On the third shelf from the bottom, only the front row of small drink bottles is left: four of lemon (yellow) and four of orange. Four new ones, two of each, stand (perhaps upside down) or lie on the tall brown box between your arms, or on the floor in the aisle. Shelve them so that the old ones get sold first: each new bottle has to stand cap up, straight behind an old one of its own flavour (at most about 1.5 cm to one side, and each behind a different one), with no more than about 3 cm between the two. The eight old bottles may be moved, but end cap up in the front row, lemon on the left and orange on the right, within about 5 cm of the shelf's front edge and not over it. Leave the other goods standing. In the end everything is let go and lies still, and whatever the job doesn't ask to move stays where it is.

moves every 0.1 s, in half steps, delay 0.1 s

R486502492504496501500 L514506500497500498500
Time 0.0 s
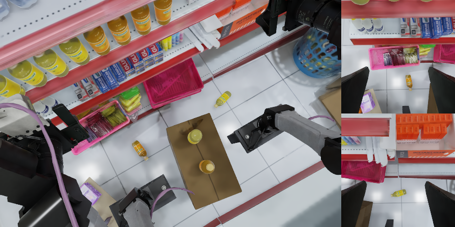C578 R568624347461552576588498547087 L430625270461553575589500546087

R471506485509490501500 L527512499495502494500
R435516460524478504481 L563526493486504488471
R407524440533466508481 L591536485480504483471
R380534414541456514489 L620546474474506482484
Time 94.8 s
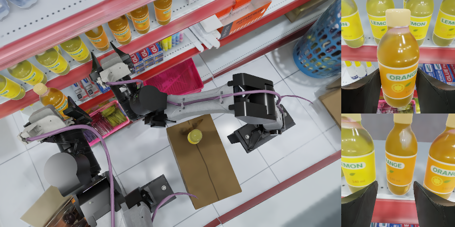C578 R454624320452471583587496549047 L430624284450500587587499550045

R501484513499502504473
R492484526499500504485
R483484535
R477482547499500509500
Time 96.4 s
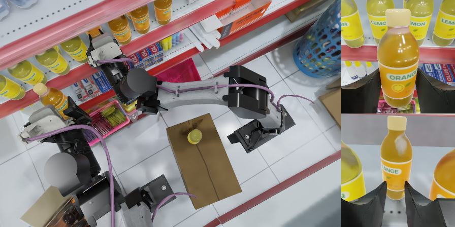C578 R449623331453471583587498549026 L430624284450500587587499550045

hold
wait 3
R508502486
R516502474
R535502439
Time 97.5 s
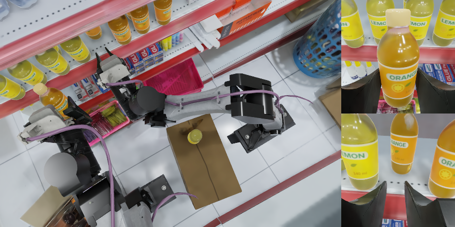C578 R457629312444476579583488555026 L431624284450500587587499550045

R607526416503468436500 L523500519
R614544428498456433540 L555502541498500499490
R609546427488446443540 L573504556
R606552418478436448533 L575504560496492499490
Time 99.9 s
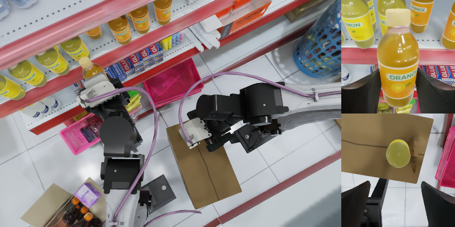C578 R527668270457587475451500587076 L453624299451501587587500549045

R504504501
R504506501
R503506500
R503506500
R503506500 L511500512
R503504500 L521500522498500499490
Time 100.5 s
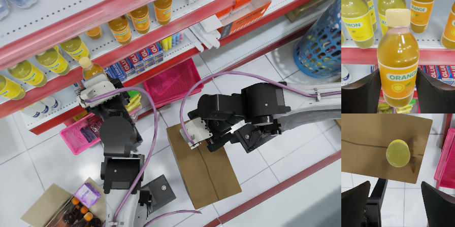C578 R528668270457587475451500587076 L454625300451502587587501549045

L527500555495498497490
L529496581493496495490
L504488588496496495490
L482482578499496494490
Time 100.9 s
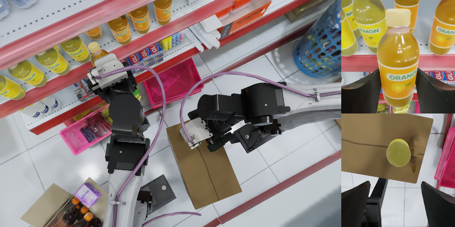C578 R528668270457587476451500587076 L459624312452506588588504548045

R492510497 L470468564508496496490
R486518495 L466462556513498499490
R471536489 L474474545528502509490
R463554486 L481486538538504519490
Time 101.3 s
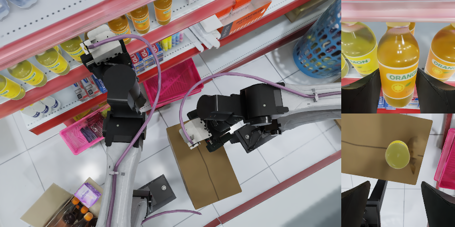C578 R524671269456586475451500587076 L453618324449495586586498551045

R468562483 L486512524538504526490
R477560481502500494500 L487516515537502531490
R481546485 L490526508523502523490
R486536488 L494536505506504516490
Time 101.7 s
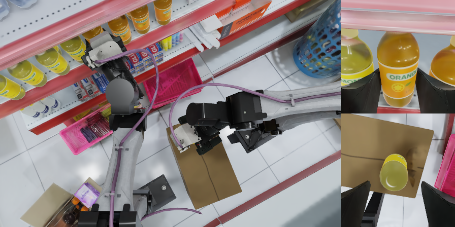C578 R520679267457587475450500587076 L451617327450470581586495551045

R493522493 L497536500495504511490
R496512495 L500536500493504507490
R495506497 L502536501492504504490
R495506497 L502536501492504504490
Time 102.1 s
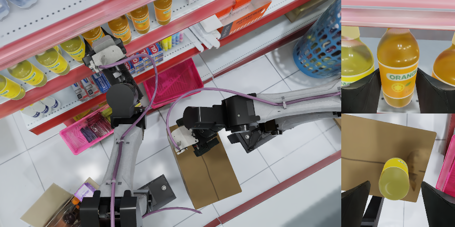C578 R520681267458587475450501587076 L450617328450467580586497552045

R495506497 L503536500491506503490
R495506497 L501536498491506503490
R497504498 L500528500493504503490
L500514500
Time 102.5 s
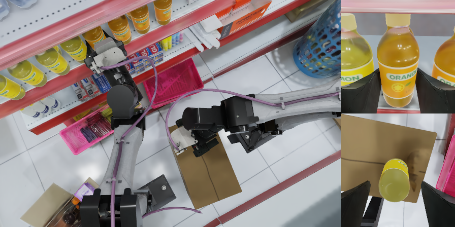C578 R520682266458587476450500587076 L450621327452469582586500550045

L500506500
hold
hold
hold
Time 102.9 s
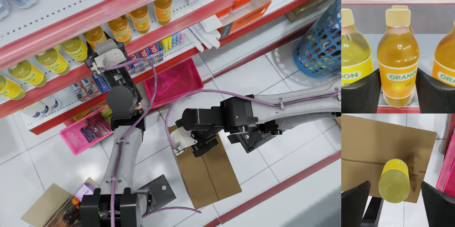C578 R520682266458588476451500587076 L451621328453469583587500549045

hold
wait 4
R498498499500500500460 L500502500498498499514
R498498499500500500460 L500504500498500499513
R498498499499500502460 L498502499498498499512
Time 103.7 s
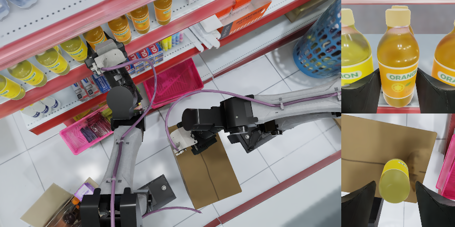C578 R520682266458588476451500587044 L451621328453468583587500549057

R497498500499500502460
R499498502500500500460
R500498500500500500460
R499482502 L506502487
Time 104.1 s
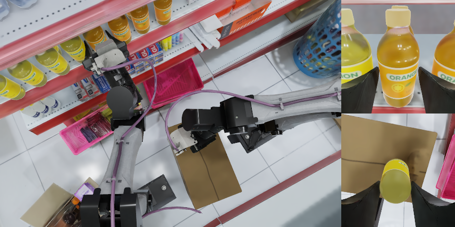C578 R520682266458588476451500587044 L451621328453468583587500549057

R499466502 L514502476
R488434511510496514490 L529502447
R467402519520492531490 L540496425
R445386540545484558490 L550496421499508492500
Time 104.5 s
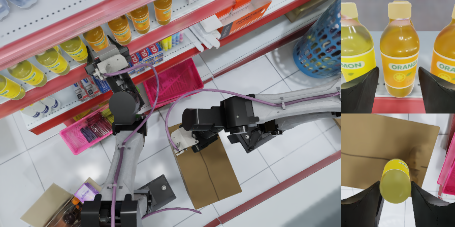C578 R521679267459589479450498587045 L454622321453469583587500549057

R434382556567476576490 L551500426495514482500
R433382575584478583490 L547510450489528463500
R451396588598484576490 L546512469486538444500
R464404597608494566490 L550512477484544425511
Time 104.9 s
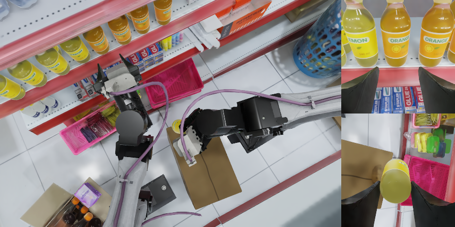C578 R508661273424565496453450572045 L461628311459489590591498541057

R467396596613502562490 L557488481487546413511
R479394590608510551490 L569466478488546402506
R494400581601516541490 L579462474483546395500
R507424563578518525490 L588466471473542391500
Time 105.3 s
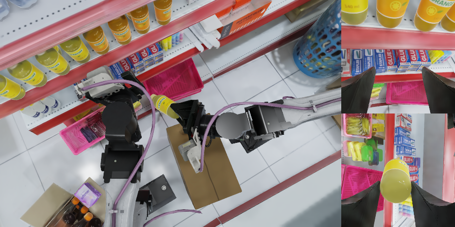C578 R500646283407530519479410538045 L466635305476525594589466531068

R513442548561516513490 L594468470469540391500
R513462531540512506490 L597470470465534390500
R511472520525508503490 L593478465457528390500
R511482512516506501490 L587476463456522399500
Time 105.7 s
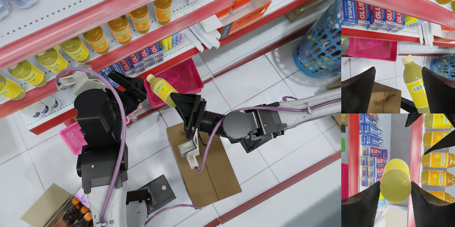C578 R500641288407520529485403518045 L476637297509554584565433537068

R509484509510504502490 L578468464459518405500
R509484509508504503490 L563462476471514426500
R509484509507504505490 L548462487483512444500
R508486506505504503490 L534464497494508467500
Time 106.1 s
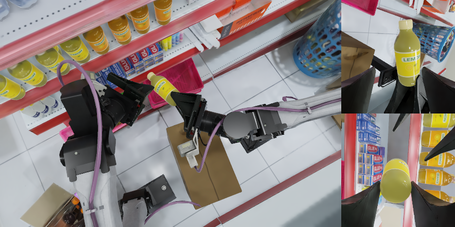C578 R501641289407519531485402515045 L485636291537563568537423551068

R507488505 L522468500499506480500
R505490503 L513472502504504488500
R503494502 L508476503504502491500
L508480503503502492500
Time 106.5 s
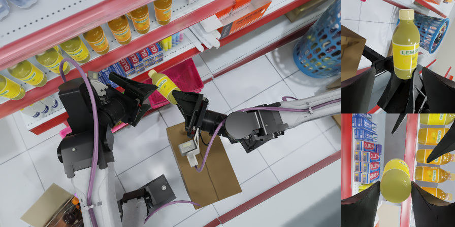C578 R501639289407518532486402514045 L486635291541562567534421551068

L505480503502502494500
L505484503
L502490501
hold
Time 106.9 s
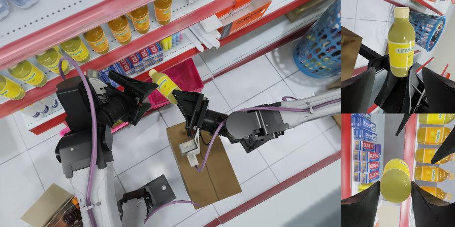C578 R501639289407518532486402514045 L487633292543560568532420550068

hold
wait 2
L506506509
L515514518
L530526531500502500500
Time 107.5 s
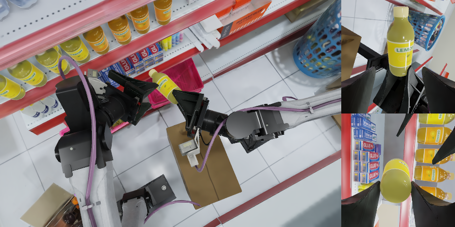C578 R501639289407518532486402514045 L487632293543559568532419550068

L544544535
L546560532493500500500
L543570525487496501500
L532562520487494501500
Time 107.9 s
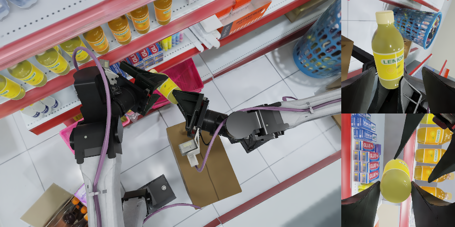C578 R501639289407518532486402514045 L495635299547556568533417545068

L525554513489494502500
L514544508492494501500
L506536502493494503500
L501532498493496503500
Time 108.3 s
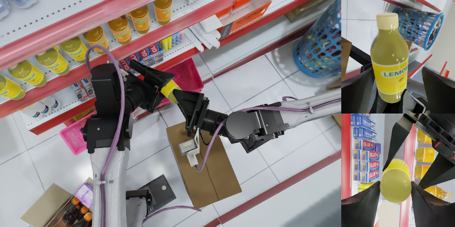C578 R502639289407518533486402514045 L498639301546557568531418548068

L502530497493496503500
L502528497495498504500
L502528497495498504500
L500522497
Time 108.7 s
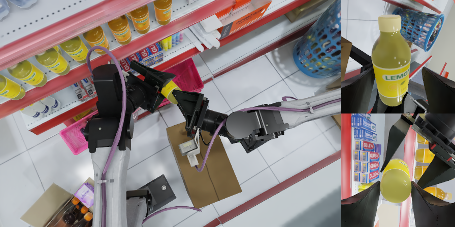C578 R501639289407518532486402514045 L498641301545558567532419549068

L498512499
L500506500
hold
hold
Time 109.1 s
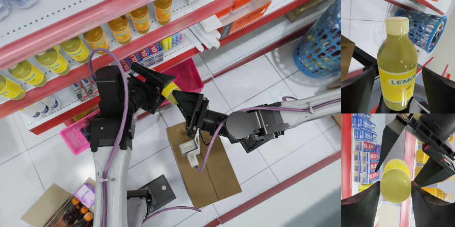C578 R501639289407518532486402514045 L498642301544560567532420550068

L501500498500500500460
L501498498500500500460
L500498500500500500460
L500498500500500500460
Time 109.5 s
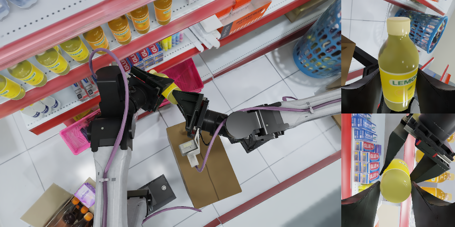C578 R501639289407518532486402514045 L498642301544560567532420550045

L500498500500500500460
L500498500500500500460
hold
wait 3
R500498500500500500521
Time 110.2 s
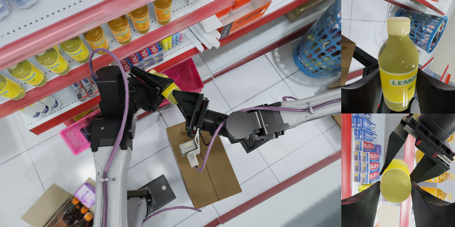C578 R501639289407518532486402514045 L498642301544560567532420550045

R500498500500500500521
R500498500500500500518
L503494500
R498504499 L503492500
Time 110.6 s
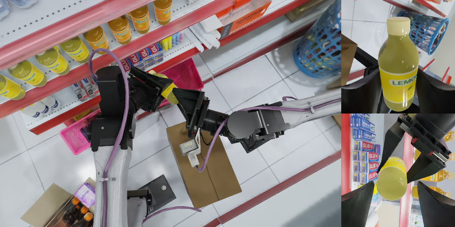C578 R502638289407517532487402514064 L497643301543561567532421552045

R497504498 L503492500
R498504499 L503492500
R508502496 L503492500
R518500491 L503492500
R542496485 L490490498508502503490
R560492481 L476488496513500509490
R556496486 L439482487525494527490
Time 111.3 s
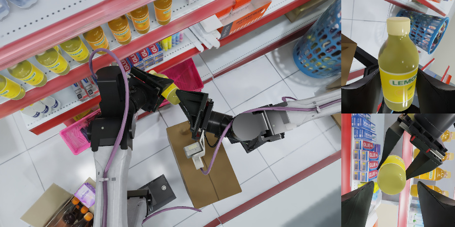C578 R506636286406516530487402513064 L497643301543561567533420551045

R543510494 L403474479537488541490
R524524500501504496500 L361464469550482564490
R513530502500504493500 L335464463555478582490
R503524502496506499500 L320466457552472597490
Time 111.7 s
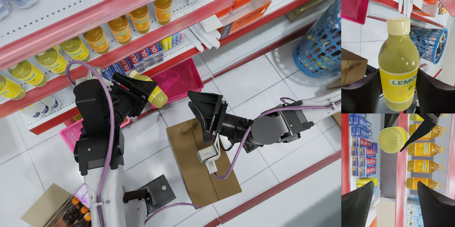C578 R511633285406514531489402514064 L479637297524550583548420535045

R494516501491508503500 L313470453546468605490
R463504504479516517494 L314468448537464611490
R435494509470522525494 L315468444529462613490
R398488524456528538500 L325468439517460609490
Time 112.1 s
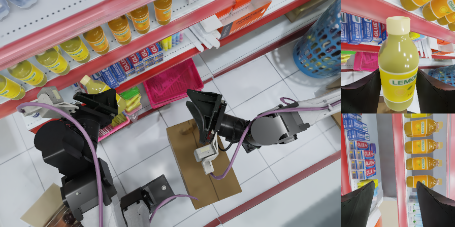C578 R506631285407508535501403522059 L450629290485527595579445528045

R378480539447536551500 L335470436510458605490
R365474550441538564500 L363476441501462589490
R360480551439536570500 L387480445497464574490
R362480550440532575500 L421486460495472553490
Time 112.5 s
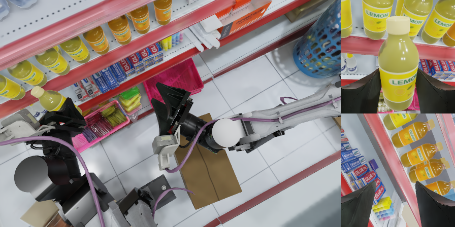C578 R482625290416489552539419544059 L427624282459506591589483541045

R366478548443528582500 L442490467495478538490
R378484546449522584500 L464494478496484524490
R385494549454516583500 L475498483497488515490
R406508547462512571500 L482500487498490510490
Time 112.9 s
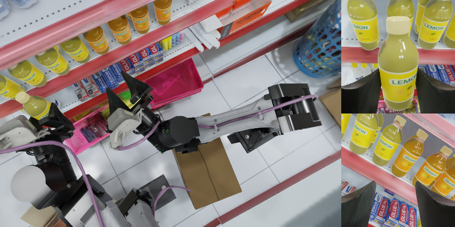C578 R458619297438466570578469554059 L422622279454501589589496546045

R423512541469508561500 L482500487500490507490
R448512529479504544500 L482500487500490507490
R463508521487502530500 L484500489501490506490
R479510517491500516500 L488500489499492504490
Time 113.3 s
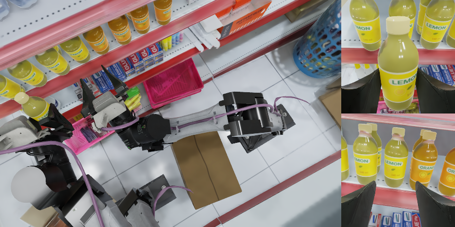C578 R450619300449460576584495554059 L421623279453500588588498547045

R486510512495500507500 L491498491500494503490
R491514513 L495494494500494503490
R491516513 L498496496
R491518513 L500496497
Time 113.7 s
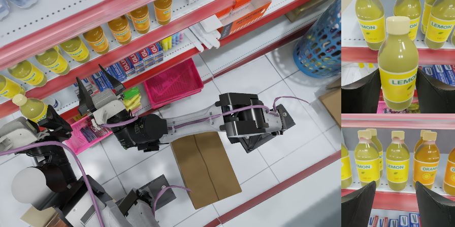C578 R449618300450460577584499554059 L419622278451500587587499549045

R491518513
R493516510
R495510504
R496502499
